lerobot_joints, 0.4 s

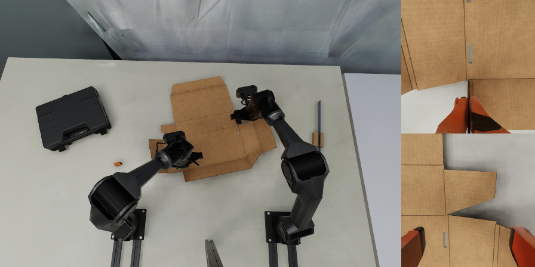R joints 16 120 -90 -1 58 5, 419 -167 78, 11 3 -99, 22 -97 0, 80. L joints -39 103 -60 -4 58 -51, 215 96 76, -13 -3 -99, 22 -98 0, 2. Camera 60 22 971, 31 0 -95, 2 -100 0
{"right_j1.pos": 16.3, "right_j2.pos": 119.9, "right_j3.pos": -90.0, "right_j4.pos": -1.1, "right_j5.pos": 58.1, "right_j6.pos": 5.4, "right_grip.pos": 80, "left_j1.pos": -38.7, "left_j2.pos": 102.8, "left_j3.pos": -60.0, "left_j4.pos": -4.0, "left_j5.pos": 57.8, "left_j6.pos": -51.0, "left_grip.pos": 2}

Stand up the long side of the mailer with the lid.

{"right_j1.pos": 15.8, "right_j2.pos": 123.8, "right_j3.pos": -95.7, "right_j4.pos": -1.0, "right_j5.pos": 59.7, "right_j6.pos": 4.8, "right_grip.pos": 81, "left_j1.pos": -38.9, "left_j2.pos": 103.4, "left_j3.pos": -59.9, "left_j4.pos": -4.4, "left_j5.pos": 58.0, "left_j6.pos": -50.8, "left_grip.pos": 0}
